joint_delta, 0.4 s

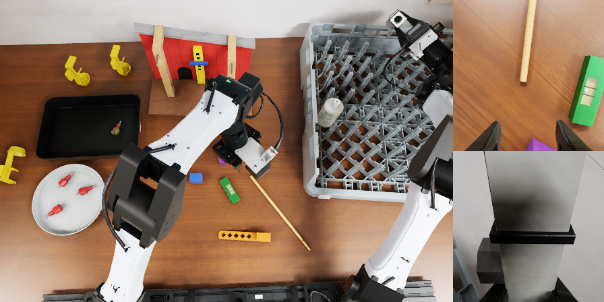R joints -28 149 114 49 -62 -37, 626 -416 213, 82 56 11, 30 -58 76, 24. L joints -33 130 110 -74 18 105, 321 -24 69, -26 -21 -94, -67 74 2, 40. Camera 70 27 792, 36 -1 -93, -4 -100 0

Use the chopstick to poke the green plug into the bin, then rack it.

R501501507502497501487 L478523534484501554501
